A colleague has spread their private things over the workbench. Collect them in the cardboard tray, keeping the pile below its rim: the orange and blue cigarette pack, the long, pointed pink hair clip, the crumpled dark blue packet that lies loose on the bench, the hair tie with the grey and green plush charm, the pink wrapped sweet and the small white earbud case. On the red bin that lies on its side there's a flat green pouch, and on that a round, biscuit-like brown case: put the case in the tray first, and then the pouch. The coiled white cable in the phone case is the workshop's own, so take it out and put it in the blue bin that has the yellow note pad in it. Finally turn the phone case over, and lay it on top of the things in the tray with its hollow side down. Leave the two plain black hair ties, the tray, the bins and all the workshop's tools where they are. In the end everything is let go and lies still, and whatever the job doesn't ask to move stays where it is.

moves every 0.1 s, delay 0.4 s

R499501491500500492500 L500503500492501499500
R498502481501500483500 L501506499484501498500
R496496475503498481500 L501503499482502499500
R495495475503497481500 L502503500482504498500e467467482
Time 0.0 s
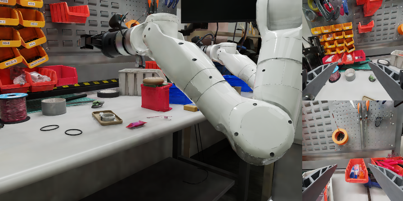C512 R531505607421497561560507579083e626544503 L450499462427508568569513571082e550539366

R496496476502497481500 L502504499482504498500e464447468
R495497475504496483500 L501504496482503499500
R496496485502497490500 L500504497489502499500
R497499485500497487500e563437565 L500505496489503499500e485454482
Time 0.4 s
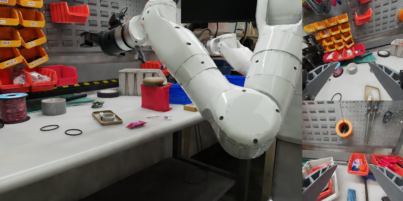C512 R531507602421513560560496580083e629542507 L451502462429522567570524567082e542533363

R499501481500497481500e568405578 L503508496484504497500e482436481
R503508475501496473500e559384576 L501506493481505498500
R509517474500496468500e545373565 L502506493482506497500
R517523478500497465500e532369550 L503506492483506497500
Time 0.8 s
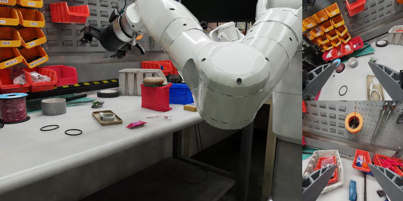C512 R529506593422527557553481582083e635534519 L452504461434540563575536556082e529510351

R525523486500498465500e519374532 L502505492487507498500
R529517502500502474500e514407516 L501504493491505499500
R529511512500505483500e513436506 L499501496495501499500e499484501
R522504516501505492500e511463501 L500499500496498499500e498486502
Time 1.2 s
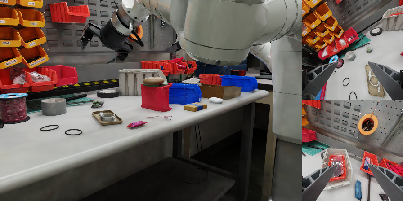C512 R522502582421537549542474587083e646514536 L454507460441556558581543541082e524488346

R507499499501498491500 L502502496493504498500e498484503
R500500491500496492500 L501501496493503498500
R499495499502499497500 L499498496493499498500e498469505
R500500492500497492500e493466497 L503501496489501497500e498450510
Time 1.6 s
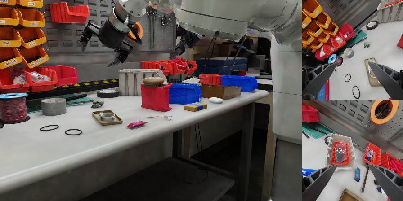C512 R527508578434559547531463588083e650482544 L455509458446564554584546529082e523480346

R498503481499493485500e485439492 L506503491483504496500e499441513
R499495482500491483500 L505504482478507495500e501432516
R501494486500492483500 L502504471474508495500e506427517
R501495485500492483500 L498502463473509495500e511426519
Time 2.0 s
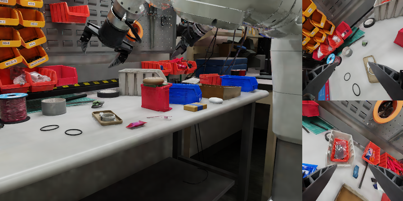C512 R528509575439565545524461589083e649472544 L456510458450569553586545523082e522475348

R500497484500490484500 L497500461476508495500e513435520
R500497485499490484500 L498500471482507495500
R500499483497490484500e468467473 L507506484486510493500
R498498482497490485500 L508506487487510493500
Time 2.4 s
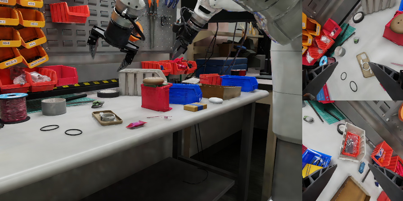C512 R527510564450580534501461592083e641449539 L462514459462582543591541502082e520461354

R499498484497490486500 L509507486487510493500
R498499482496489486500 L510508486487511492500
R498499484496489488500e466486471 L510507486489510492500
R498499487496491490500e470490475 L508506488491508494500
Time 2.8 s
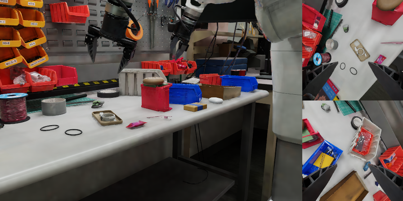C512 R526510555466591523477468592083e628434529 L464515449475593525593531479082e523442363

R500498493498494492500 L507505490492507495500
R499499498499497496500 L504503495495504497500
R499501497498497496500 L502502496497503497500
R500501495498496496500 L504502495497503497500
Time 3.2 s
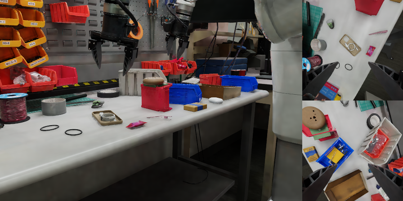C512 R525510547479597512458480589083e616428520 L469517445487598514591517462082e523436370

R499501494498496496500 L504503494496503497500e503491511
R500500495498496496500e486501490 L505503494496504497500e504490512
R499500495498496496500e486501490 L503502493496504497500
R500500496499497496500 L504501494497503497500
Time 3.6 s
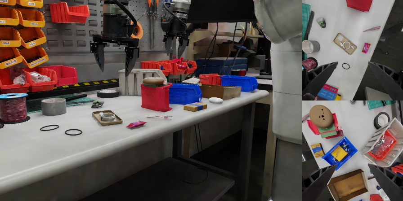C512 R526510543487599507450488586083e608428515 L471519442494600506588508454082e522434374

R499500499500498498500 L502502497498502498500
Le502495506
Le503495505
hold
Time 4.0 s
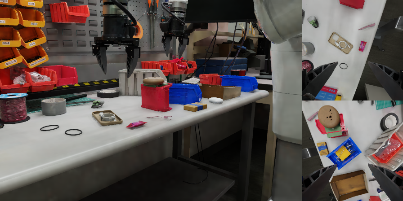C512 R525510540492600503445493583083e604429512 L473519440498600502586503449082e523432378

hold
hold
hold
R494503487499499500500
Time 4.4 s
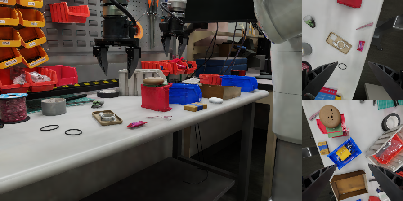C512 R525510540494600502443494582083e602429511 L474520439500600500585500448082e524431380

R487506474498497500500
R487506473498497500500
R487506473499497501500
R485506470499497501500
R488505473498497501500
R487505474498497501500
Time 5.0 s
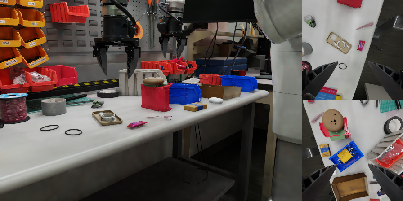C512 R523511535494600501442495581083e601429510 L474520439500600500585500448082e524431380

R485505470499497501500
R487505473499497501500
R488504475499497501500
R488505474499497501500
